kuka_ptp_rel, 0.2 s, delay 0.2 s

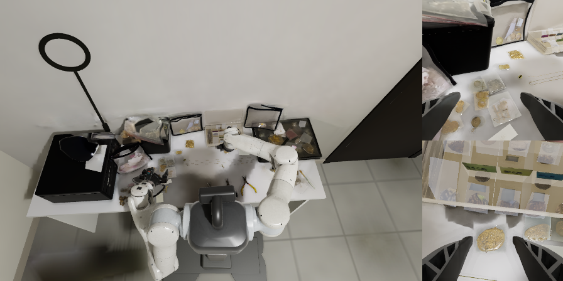R joints -10 -60 -14 -78 137 35 -51, 511 -103 27, 26 5 -96, 14 -99 -1, 56. L joints 116 -82 -124 -134 6 50 -51, 354 302 129, 78 -22 -58, -26 -97 1, 82. Camera -174 21 1326, 51 -2 -86, -6 -100 -2

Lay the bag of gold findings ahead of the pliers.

R: PTP_REL {A1 -0.12, A2 -0.04, A3 -0.03, A4 0.19, A5 -0.19, A6 -0.04, A7 0.22}
R: GRIP(55.2)
